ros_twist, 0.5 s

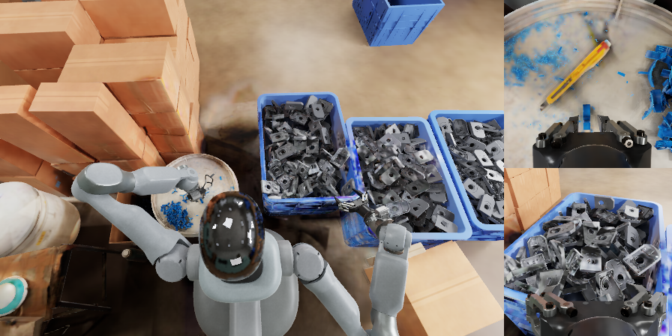R 305 -459 547, 76 30 -58, 37 -93 1, 97. L 327 247 348, -1 0 -100, -52 85 0, 27. Camera -47 -39 1570, 42 0 -91, 1 -100 0

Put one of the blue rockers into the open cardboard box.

right_twist: {linear: {x: 0.000, y: 0.000, z: 0.000}, angular: {x: 0.00, y: 0.00, z: 0.00}}
right_gripper: {position: 0.097}
left_twist: {linear: {x: 0.000, y: 0.000, z: -0.007}, angular: {x: 0.00, y: 0.00, z: 0.00}}
left_gripper: {position: 0.027}
